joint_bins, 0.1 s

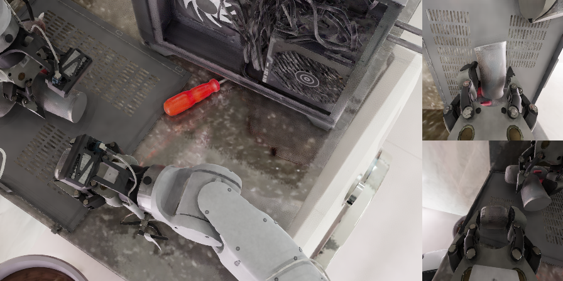R joints -45 -99 33 -67 -62 -25 23, 388 314 58, 15 95 -27, 99 -16 -1, 58. L joints 158 70 -84 -38 62 -42 76, 502 376 50, -13 -32 -94, -94 34 1, 57. Camera 184 48 861, 33 6 -94, 18 -98 0

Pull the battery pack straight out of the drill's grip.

128 126 127 132 126 129 125 36 133 127 128 135 129 128 132 34
